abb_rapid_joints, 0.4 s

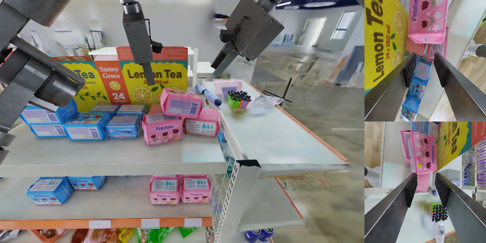R joints 31 77 21 -55 105 96 -44, 534 -110 618, 29 45 -85, 94 5 34, 31. L joints -36 105 -32 -42 -85 119 15, 524 102 591, 27 -6 -96, -94 -24 -25, 31. Torso joints 397. Base. Head 0 33. Camera 55 0 732, 84 0 -55, 0 -100 0
T_ROB_R: MoveAbsJ [30.6,77.2,20.8,-55.4,105.4,96.1,-43.8], vmax, fine, tool0;
T_ROB_R: g_MoveTo 30.9;
T_ROB_L: MoveAbsJ [-35.5,104.5,-32.0,-41.6,-85.4,118.9,15.2], vmax, fine, tool0;
T_ROB_L: g_MoveTo 31.3;
Set_torso [397.0];
Set_base [0.0,0.0,0.0];
Set_head [0.0,33.0];

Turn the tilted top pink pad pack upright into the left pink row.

T_ROB_R: MoveAbsJ [16.6,72.7,24.6,-54.6,111.2,91.3,-59.7], vmax, fine, tool0;
T_ROB_R: g_MoveTo 30.4;
T_ROB_L: MoveAbsJ [-36.6,106.8,-29.0,-40.1,-87.8,116.3,17.1], vmax, fine, tool0;
T_ROB_L: g_MoveTo 30.3;
Set_base [-0.2,0.1,0.0];
